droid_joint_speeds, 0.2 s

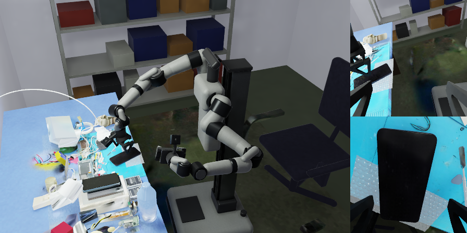R joints -75 -8 -78 -39 107 71 19, 519 33 63, -1 0 -100, 53 -85 -1, 89. L joints 53 67 71 -126 70 -7 -97, 315 254 202, 1 -97 -22, -98 3 -21, 89. Torso joints 520. Base. Camera 556 1494 1249, -18 -81 -56, -98 22 0

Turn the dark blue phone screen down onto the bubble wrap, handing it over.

[-0.09, -0.30, -0.21, 0.49, 0.36, -0.11, 0.00, 0.01, 0.10, -0.10, -0.02, -0.05, 0.28, 0.36, 0.17, 0.01, 0.000, 0.000, 0.000, 0.00]
